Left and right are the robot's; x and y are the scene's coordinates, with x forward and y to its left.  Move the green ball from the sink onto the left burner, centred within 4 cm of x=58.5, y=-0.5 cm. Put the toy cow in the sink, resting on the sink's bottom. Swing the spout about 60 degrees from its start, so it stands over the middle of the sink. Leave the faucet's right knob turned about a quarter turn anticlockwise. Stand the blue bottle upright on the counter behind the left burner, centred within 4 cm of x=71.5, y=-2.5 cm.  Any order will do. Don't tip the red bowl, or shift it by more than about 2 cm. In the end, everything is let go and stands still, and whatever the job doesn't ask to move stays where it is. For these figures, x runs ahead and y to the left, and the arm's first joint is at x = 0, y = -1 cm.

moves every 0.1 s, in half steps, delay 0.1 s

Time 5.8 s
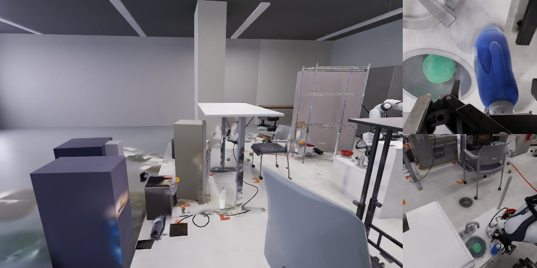C514 R999726806506592461599500514075e999565854

R500512504505496501460
R500510504504496500460
R500508507504496500460
R500506507504496500460
R500508507504496500460
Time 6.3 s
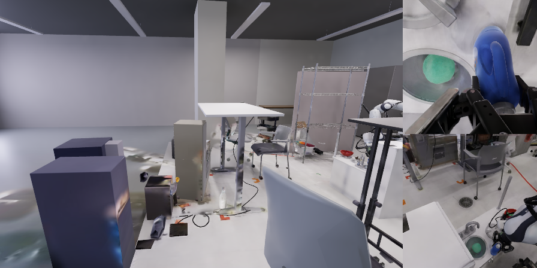C514 R999726806506592461599500515044e999566854

R502498508504496500460
R505490509504496500460
R507464508
R508438509
R507416508
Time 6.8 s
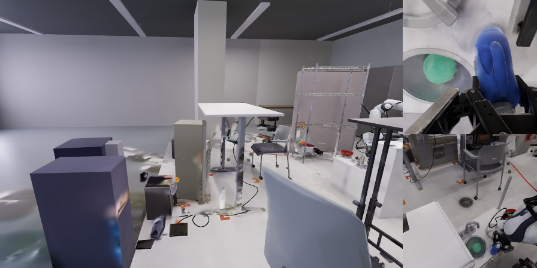C514 R999726806505592461599501515044e999564853

R506398506
R511414503
R518434499
R524456498500504493490
R527470498500504493490
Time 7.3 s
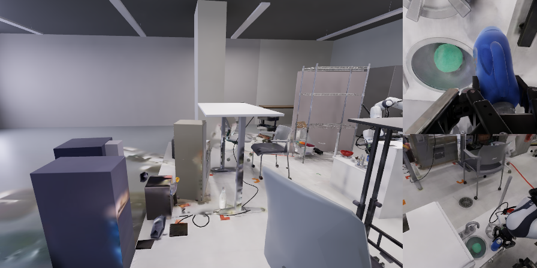C514 R999716807504593463598503518044e999555853

R524476498500506493490
R520480498500504496490
R511482498
R504488500
R500494500
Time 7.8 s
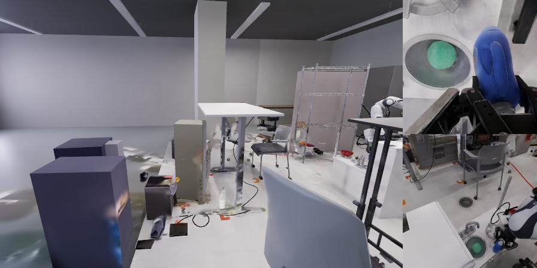C514 R999713807506593463599500516044e999552853

hold
R497502499
R497504499
R497504499
R497504499
R497506499
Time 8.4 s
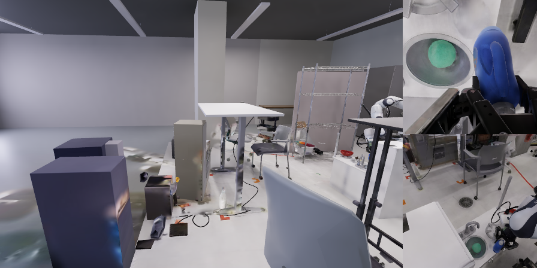C514 R999712807506593463599500515044e999551854

R499506498
R499506498
R499506498
R471506510500508500490
R443504521500516500490
R415504533500526500490
R425504529499522498490
R421508531499524498490
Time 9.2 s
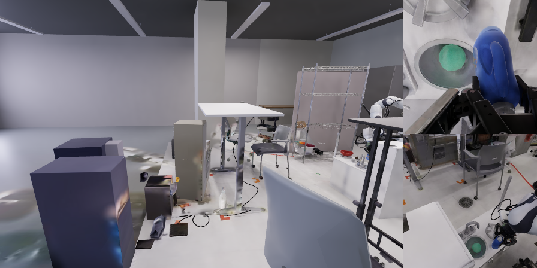C514 R999711810502593462600501507044e999552854

R418512533501524497490
R408514537502528499490
R424514528502522499490
R422516529502524499490
R417516529502526499490
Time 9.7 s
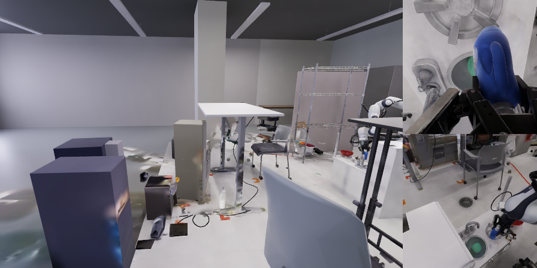C514 R999711816497592461600501493044e999555855

R404518534502530499490
R421516527503522498490
R416520527503524498490
R412522528503528498490
R401522529503532498490
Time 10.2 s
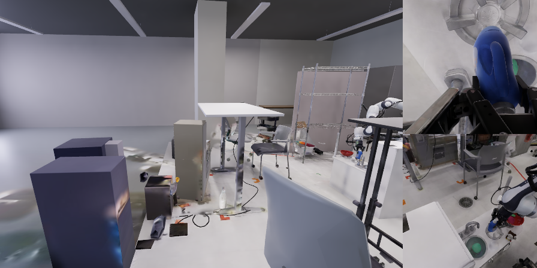C514 R999711822491592462597500477044e999560854

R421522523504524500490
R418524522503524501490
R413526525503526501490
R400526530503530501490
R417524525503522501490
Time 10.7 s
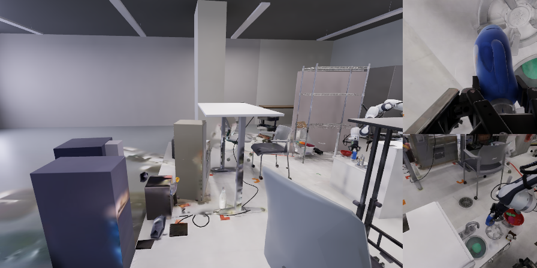C514 R997713827485592464592499460036e999567852

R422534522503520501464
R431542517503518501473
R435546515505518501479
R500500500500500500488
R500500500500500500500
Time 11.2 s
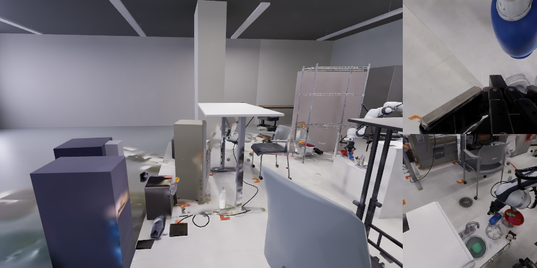C514 R988718831481592465587499451000e999575849

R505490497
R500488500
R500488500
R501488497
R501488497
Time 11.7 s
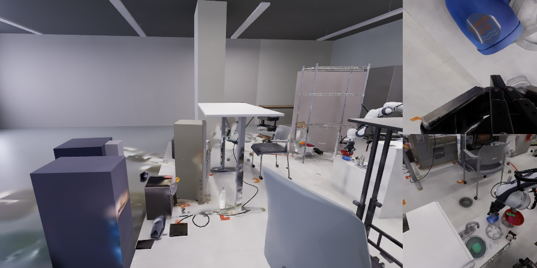C514 R988718832482592465587498450000e999577849

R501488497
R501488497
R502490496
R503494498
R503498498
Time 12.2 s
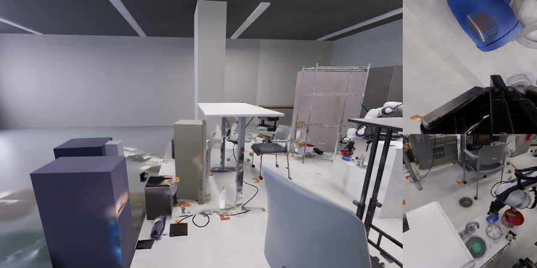C514 R988716831481592465587499451000e999575849

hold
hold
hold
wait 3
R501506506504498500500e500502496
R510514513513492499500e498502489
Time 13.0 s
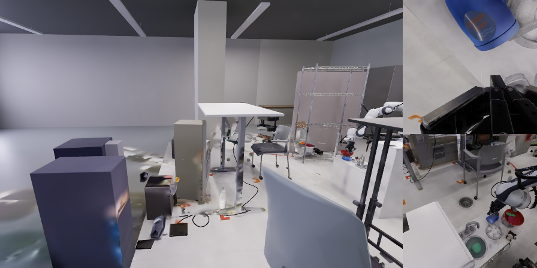C514 R989717831482592465588499452000e999575849

R519522526528482500500e498500480
R526530538542472501500e495498471
R530532548553464504500e494496462
R526528550560460507500e495494455
R520518544559456510500e494490450
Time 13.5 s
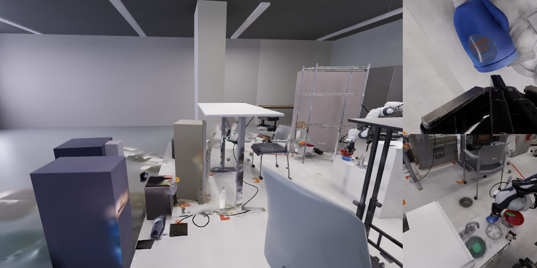C514 R993722838486598484595508471000e999575844

R515508535555454512500e494488450
R511498524549454513500e496486454
R508492514540458514500e497484458
R508490502530466513500e497484467
R507492496519476510500e499488478
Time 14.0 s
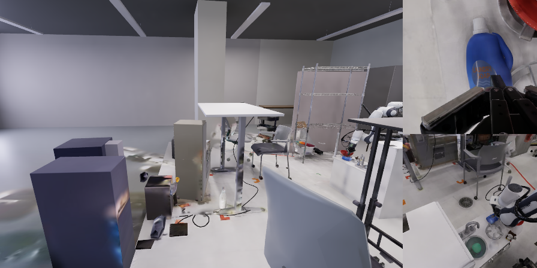C514 R995723845481598510598519505000e999574837

R506494490508486507500e499490487
R505498488503494505500
R504498486
R503500485
R503502482
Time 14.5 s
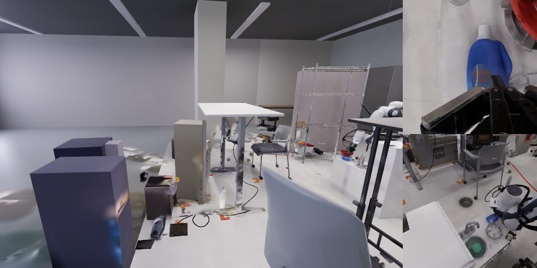C514 R995722846479597514597520511000e999572834

R504502484
R503502489
R500502493
hold
hold
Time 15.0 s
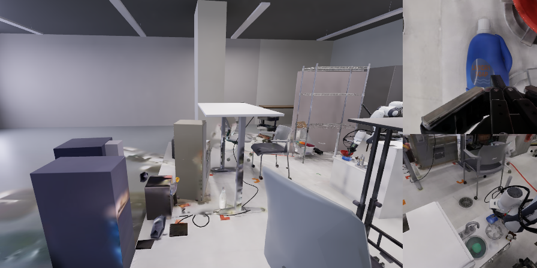C514 R996722844477596513597521511000e999572833

hold
hold
R497504502497500499540
R495510503496498500540
R491514505494498501540
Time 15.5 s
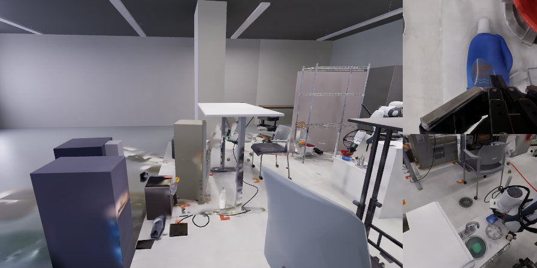C514 R996722844477596513597521511012e999572834

R489520509493496500540
R485526511492496502540
R482532513492494502540
R477540513494494501540
R476548511494492501539
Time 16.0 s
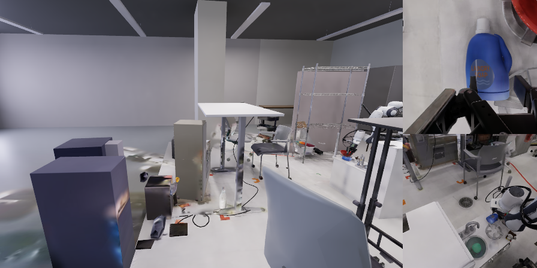C514 R996723845477597509597522510058e999574838

R474556510497492502529
R475562509497494502520
R475564509498494501511
R475564509
R477552509
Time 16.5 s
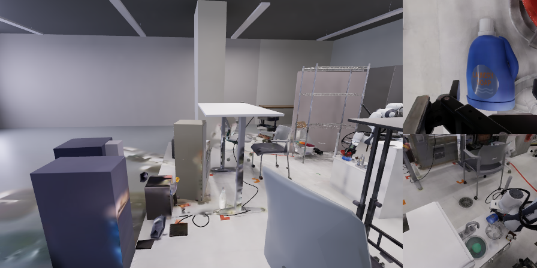C514 R994730845477597507597523510088e999582841

R478548510
R480544509
R483542510
R484542509
R487542510
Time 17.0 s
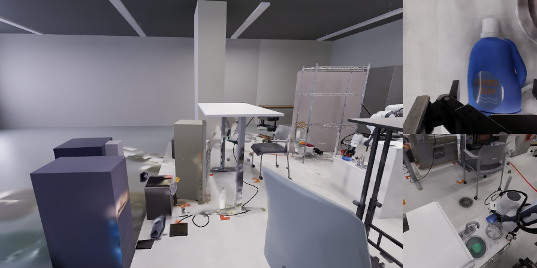C514 R992735845476597507597523511088e999589841

R489536509
R491534508
R492530507
R493526508499496498500
R495524507
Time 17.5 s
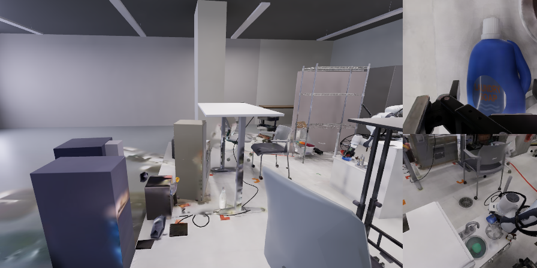C514 R992738846476597507597523511088e999593841

R495520507
R495520507
R497518506499496498475
R497518506499496498475
R491512505500496500478
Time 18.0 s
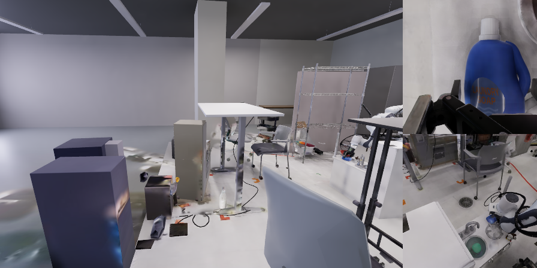C514 R993740846478597507597521511075e999595842

R484504505499498503489
R487500501
R499506498
R516518495
R525526495
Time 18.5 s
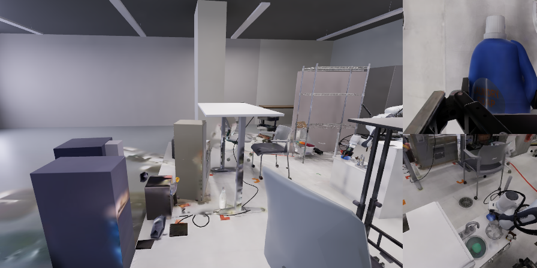C514 R987737847475597507596524512066e999597842

R529528495
R529528495
R528526496
R523522496
R521520497
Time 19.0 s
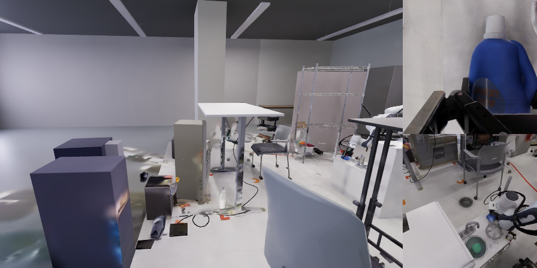C514 R989738847476597506596523512066e999598842

R519516496
R518516499
R516514500
R513510502
R509508504
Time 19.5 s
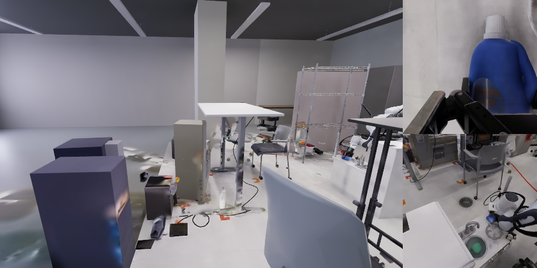C514 R990740846477597506597523512066e999598842

R508506502
R505502501
hold
hold
hold
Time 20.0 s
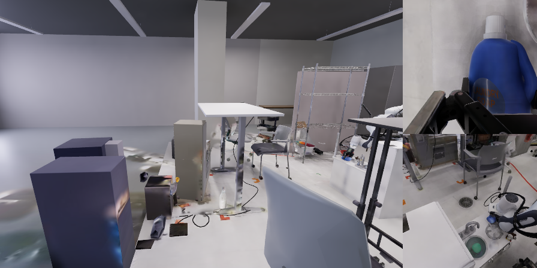C514 R991740847477597507597522512066e999599841

hold
hold
hold
hold
R500498500499500498491
R500498500499500498491
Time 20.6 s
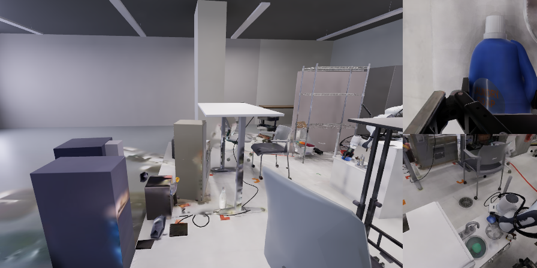C514 R991741847476597507597523512066e999599841

R500498500499500498491
hold
hold
hold
hold
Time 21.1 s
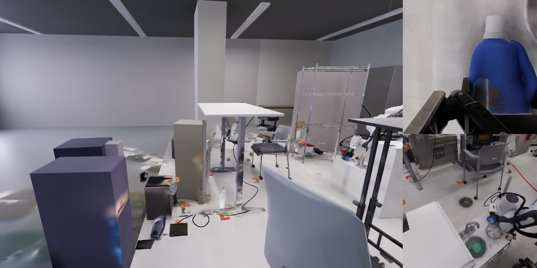C514 R991741847476597507597523512066e999599841

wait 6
R503494501
R507490500
R509478499
R512464500
R511446503500500493490
R500500500500500500490
R500500500
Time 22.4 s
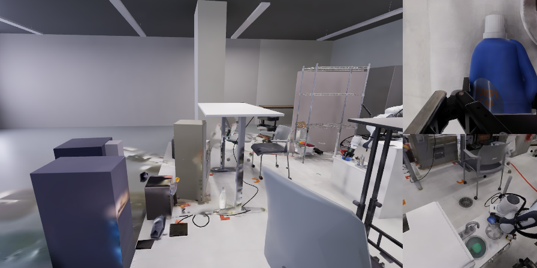C514 R993741846476597506596523513063e999598841

R490510499
R493510500
R490520499
R489530497
R487530498
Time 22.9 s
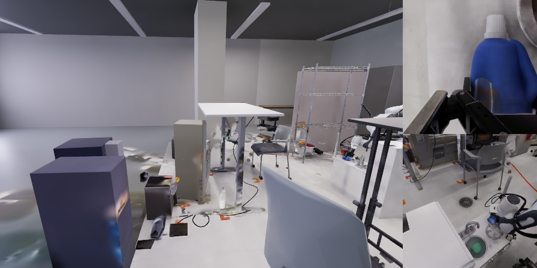C514 R993741846476597506596523512063e999597841

R487530498
R487530498
R495502499
R495500499
R495496499
R493492500
R492486498
R492480498
R492472498
R492464498
R493456500
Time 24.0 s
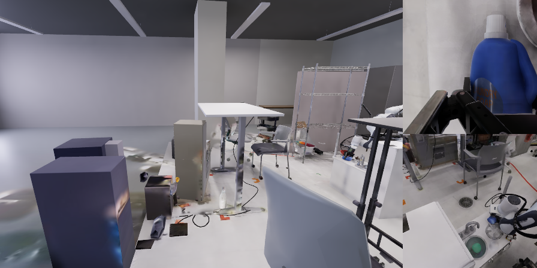C514 R993741846474596506596525512063e999596841

R493448500
R490440499
R486432496
R485432495501500497460
R482434489
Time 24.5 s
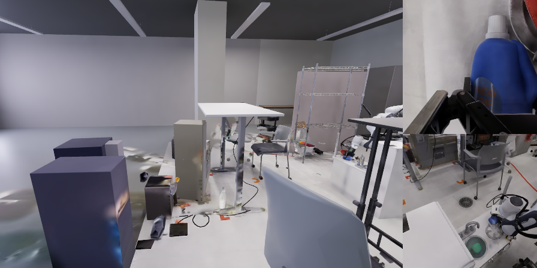C514 R995740848473596506596526512062e999594841

R480436489
R478438490
R478438490
R475440489
R475440489
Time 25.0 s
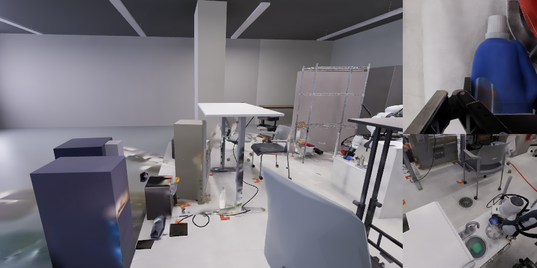C514 R996740848474596506596525514062e999593841

R472440488
R472440488
R472442488
R472442488
R472442488
R472442488
R500500500500500500490
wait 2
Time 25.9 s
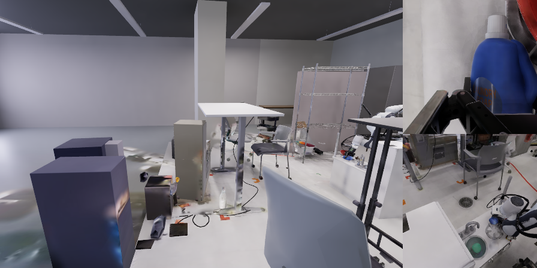C514 R996740848472596506595526514062e999593841

R500496500
R498494501
R497492499500502493490
R496490500500502493490
R496488500500502493490
R493498500500502493490
R491494501500502493490e499500503
R487490501
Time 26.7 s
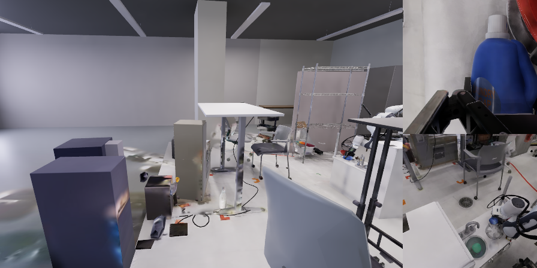C514 R996740848471595506595528515061e999594841

R480484502500502496490
R475478501
R469470502501502497490
R462464501
R454456504500502500490
R446450503
R440444504
R436438505501502502490
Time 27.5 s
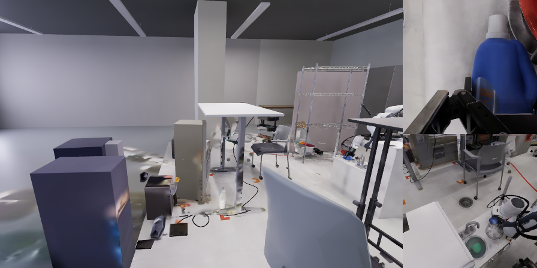C514 R996740848471596506595528515061e999594841

R435438503
R436438505
R436438505
R436438505
R436438505
R436438505
R436438505
R436438505
R436438505
R436438505
R436438505
R436438505
R436438505
R500500500500500500490
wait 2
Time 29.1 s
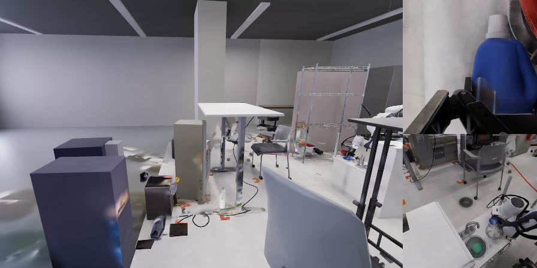C514 R996740848471595506595528515061e999594841

R500496500
R498494501
R498494501
R498492501
R498490501
R497488499
R497486499
